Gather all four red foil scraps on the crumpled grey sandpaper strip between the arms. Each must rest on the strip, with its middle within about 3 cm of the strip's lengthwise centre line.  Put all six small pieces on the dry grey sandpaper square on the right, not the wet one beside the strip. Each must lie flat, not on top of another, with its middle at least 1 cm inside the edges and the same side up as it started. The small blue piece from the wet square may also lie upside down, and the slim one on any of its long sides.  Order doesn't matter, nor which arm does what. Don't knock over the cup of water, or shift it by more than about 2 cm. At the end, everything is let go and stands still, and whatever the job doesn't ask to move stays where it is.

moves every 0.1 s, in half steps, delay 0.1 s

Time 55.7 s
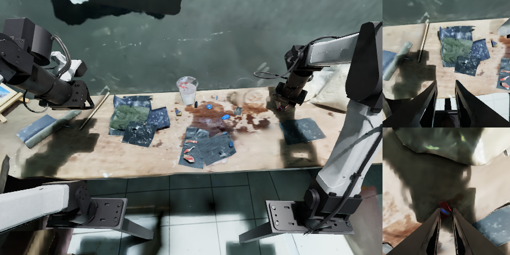C555 R588640373509599510583498444025 L421597342502592540600500496034

R501484515506500499500
R501488515
R503492514
R503496510
R501500506
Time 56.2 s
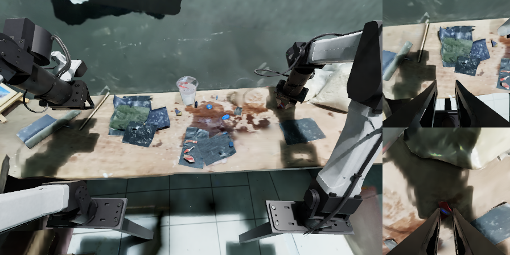C555 R588638375509599513583499444025 L421597342502592540600500496034

hold
hold
R501488502
R498476501
R472458490500492500500
R448444478497484499500
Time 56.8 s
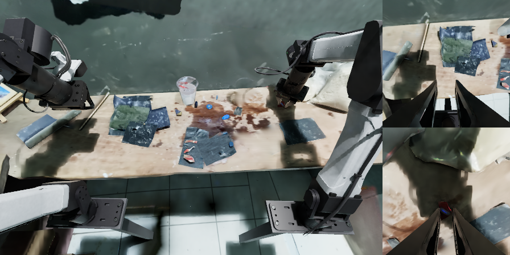C555 R588635375509599514583500444025 L421597342502592540600500496034

R405450461493456499500
R377462451488432499500
R365484444484412499500
R365504435479400499500
R365516428479396502500
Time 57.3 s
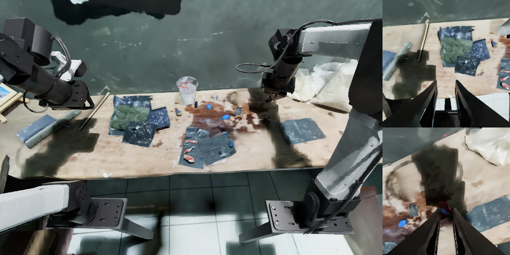C555 R566625371505598517598498481025 L421597342502592540600500496034

R366522426480392501500
R365520424484392504500
R363518427487390505500
R364516429489390506500
R366516430489390506500
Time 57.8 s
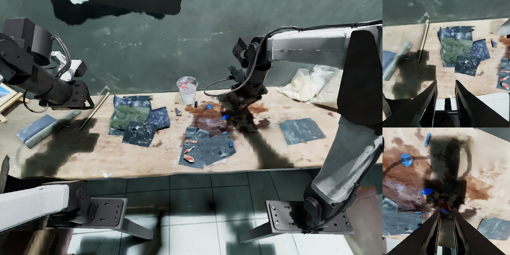C555 R538625362496599513588497547025 L421597342502592540600500496034

R366518434492390506500
R365520440495390507500
R366530446497398506500
R368546447496406505500
R391564456493430504500
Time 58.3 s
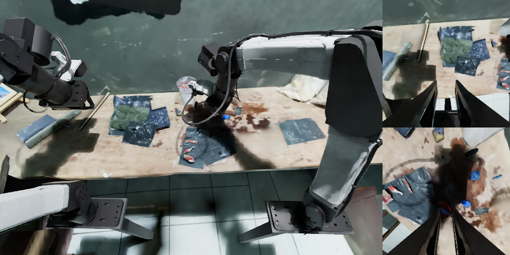C555 R512624351487599509541497591025 L421597342502592540600500496034

R409570464493452504500
R440570480493472504500
R456566489494484505500
R470560495496492505500
R477558494494494505500
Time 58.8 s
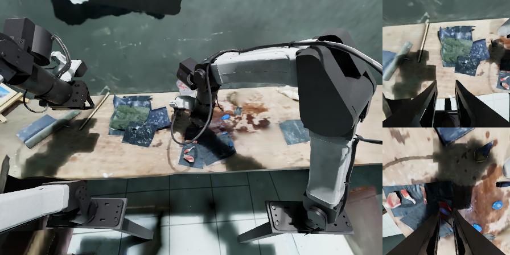C555 R503631348486599506524497597025 L421597342502592540600500496034

R483556489493494504500
R487558484491494500500
R492556480488494499500
R495556478488494499500
R497554477487494498500
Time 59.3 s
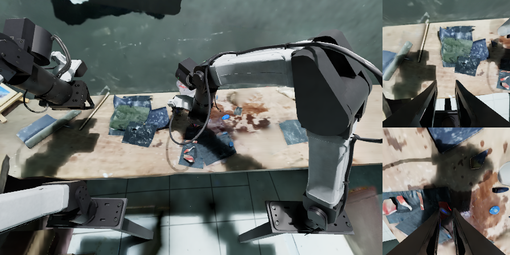C555 R501632349484598508524496597025 L421597342502592540600500496034

R497552477487494498500
R497550477487494498500
R497550477487496498500
R498544479490496498500
R497526486493498499500
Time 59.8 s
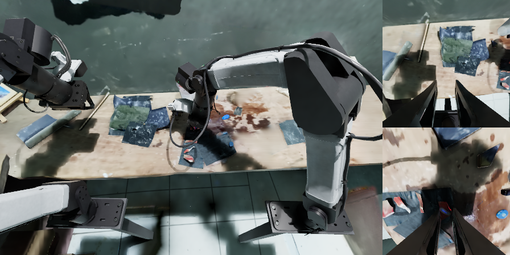C555 R501638347485599504522499598025 L421597342502592540600500496034

R495508496
R495498503
R496496502
hold
hold
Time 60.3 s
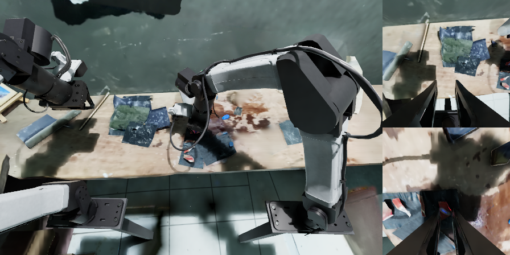C555 R500639346484599503522501598025 L421597342502592540600500496034

R501498502500500500514
R501498502500500500513
R500498500500500500508
hold
hold
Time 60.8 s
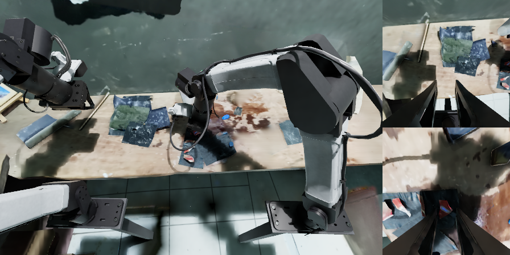C555 R500639346484599503522501598037 L421597342502592540600500496034

hold
R499486503
R499472503
R519452515504486498500
R543434525503470494500
R586438543505442484500
R621444563507422478500
R641462566505408475500
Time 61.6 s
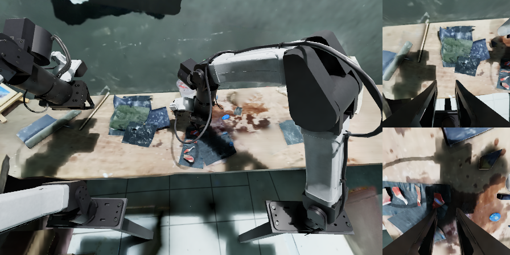C555 R507632354486599502501498600037 L421597342502592540600500496034

R643480558503402471500
R622498542500412473500
R602514530496426475500
R570526513493450479500
R549526504493468483500
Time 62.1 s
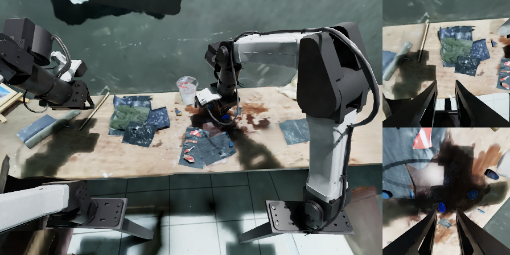C555 R526632365496600502456497590037 L421597342502592540600500496034

R533518498496482488500
R527512495495492491500
R525510496495498491500
R525510496495500491500
R525508496495502491500
